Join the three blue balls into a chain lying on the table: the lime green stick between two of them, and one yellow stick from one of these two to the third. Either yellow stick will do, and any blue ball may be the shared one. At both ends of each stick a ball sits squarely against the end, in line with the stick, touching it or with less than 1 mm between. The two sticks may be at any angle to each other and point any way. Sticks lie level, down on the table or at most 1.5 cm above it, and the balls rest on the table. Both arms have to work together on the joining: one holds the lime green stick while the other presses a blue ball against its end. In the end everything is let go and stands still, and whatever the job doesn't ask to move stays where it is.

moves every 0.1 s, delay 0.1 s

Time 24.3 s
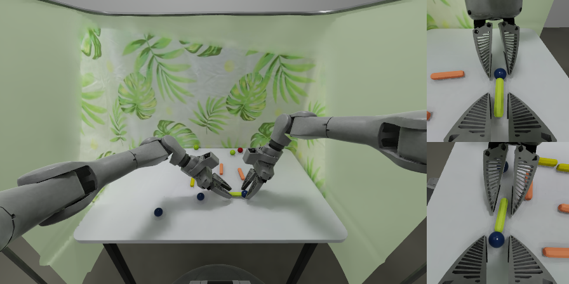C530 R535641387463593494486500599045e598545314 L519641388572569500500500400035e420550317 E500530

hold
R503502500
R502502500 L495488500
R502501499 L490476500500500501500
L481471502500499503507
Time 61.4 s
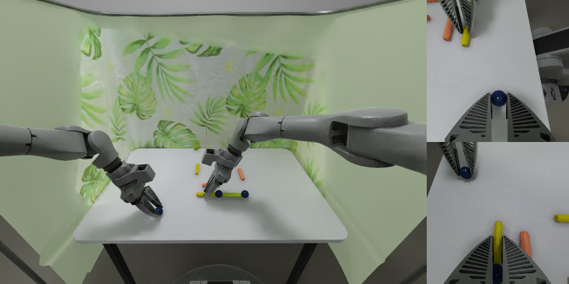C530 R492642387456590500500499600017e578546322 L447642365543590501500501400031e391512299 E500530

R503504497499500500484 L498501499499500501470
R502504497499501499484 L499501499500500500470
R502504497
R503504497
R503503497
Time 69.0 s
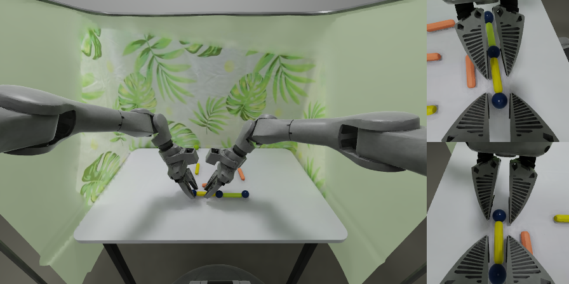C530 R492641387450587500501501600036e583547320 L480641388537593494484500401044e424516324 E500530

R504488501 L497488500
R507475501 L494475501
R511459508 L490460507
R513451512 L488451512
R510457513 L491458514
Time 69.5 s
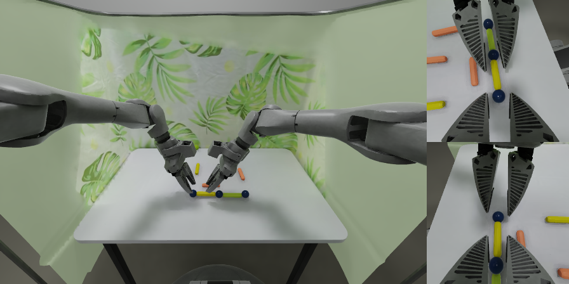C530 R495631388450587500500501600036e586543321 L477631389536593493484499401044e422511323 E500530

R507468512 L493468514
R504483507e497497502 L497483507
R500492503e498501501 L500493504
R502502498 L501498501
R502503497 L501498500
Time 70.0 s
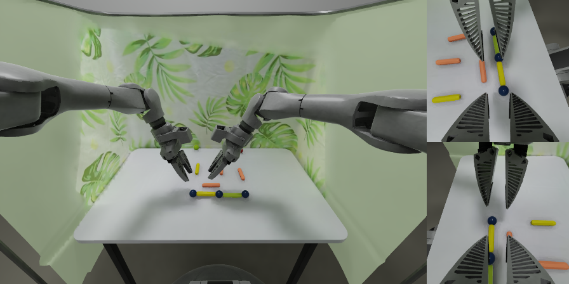C530 R497619392449586501501500600036e586538322 L474621393536593495484500401044e422506322 E500530

R502503498 L502498499
R502503498 L502498500
R502502498
R501502499
hold
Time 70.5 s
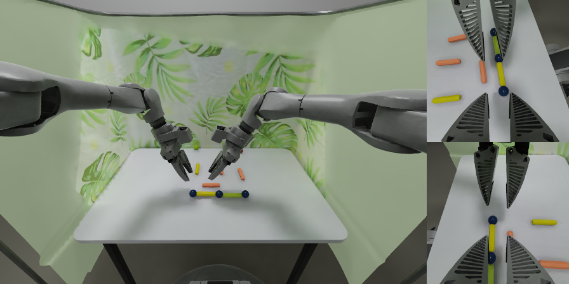C530 R498619392450586500501500600036e586538322 L475620393536593494484500401044e422506322 E500530

hold
hold
hold
hold
hold
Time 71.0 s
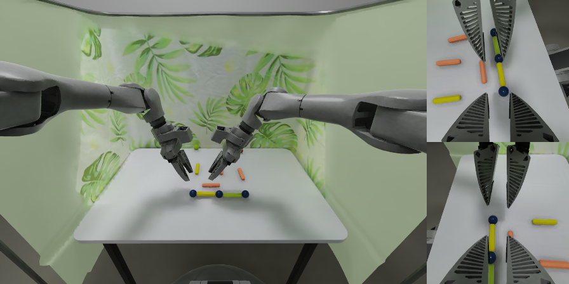C530 R498620392450587500501500600036e586538322 L475620393536593494484500401044e422506322 E500530

hold
hold
hold
hold
hold
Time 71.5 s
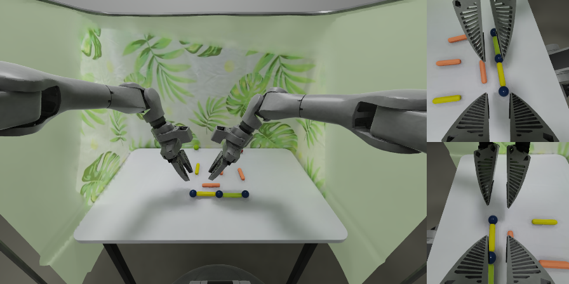C530 R498620392450587500501500600036e586538322 L475620393536593494484500401044e422506322 E500530

hold
hold
hold
hold
hold
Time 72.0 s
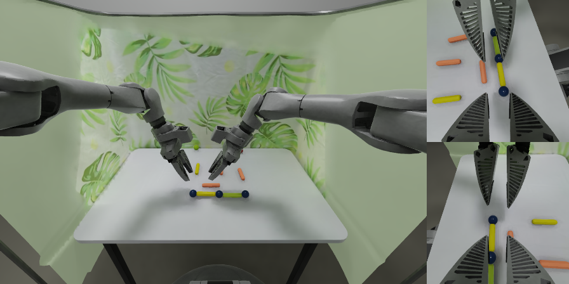C530 R498620392450587500501500600036e586538322 L475620393536593494484500401044e422506322 E500530

done
